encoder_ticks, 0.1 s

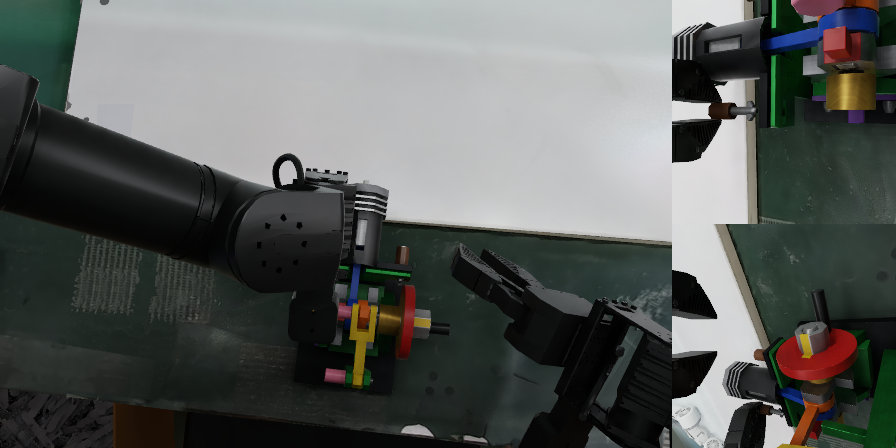R joints -70 -95 92 -154 47 -5 44, 316 -139 142, 50 41 -76, 2 88 48, 31. L joints -123 18 -135 -126 -6 17 -52, 378 45 76, 35 0 -94, 2 100 0, 15. Camera 203 9 893, 18 2 -98, 9 -100 0
1249,963,3095,295,2587,1989,2552,31,647,2249,511,611,1981,2236,1457,15

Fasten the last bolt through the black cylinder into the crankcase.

1249,963,3095,295,2587,1989,2552,32,663,2261,519,613,1968,2232,1446,0
